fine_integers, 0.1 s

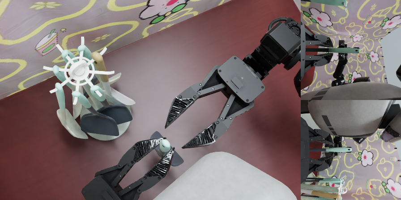R 227 -60 384, -27 96 0, 96 27 1, 41. L 218 -33 351, 27 -94 20, -96 -28 -1, 18. Camera 175 15 1017, 19 -9 -98, -42 -91 0
22671,-6004,38424,-10009,-13322,-10066,4059,21780,-3276,35104,12380,-9393,15222,1837

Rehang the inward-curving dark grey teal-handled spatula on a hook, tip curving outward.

22180,-4777,38446,-9961,-13348,-10081,4139,21781,-3274,35108,12395,-9380,15213,0
